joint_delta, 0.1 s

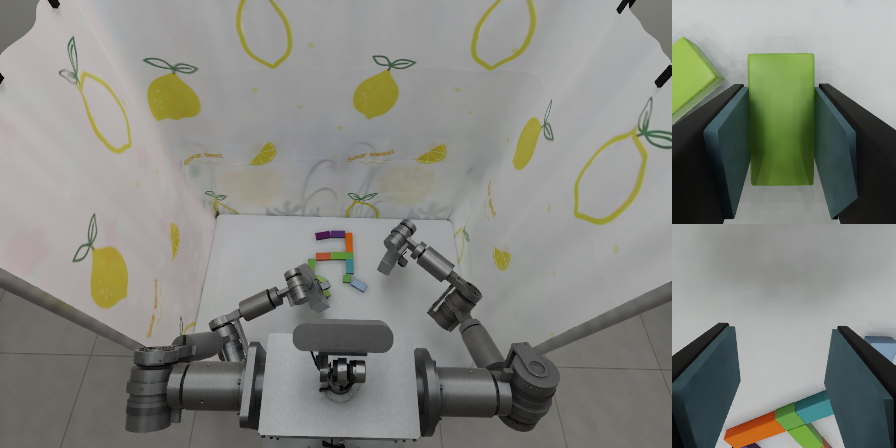R joints 152 -98 29 51 49 -92 -9, 471 -181 99, 3 6 -100, -86 51 0, 40. L joints -109 -101 154 -86 -12 86 -3, 367 59 40, 13 -28 -95, -90 -44 1, 26. Camera -99 20 1360, 50 0 -87, 2 -100 2

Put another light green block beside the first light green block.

R500498500499500500503499 L426435462648445444614494
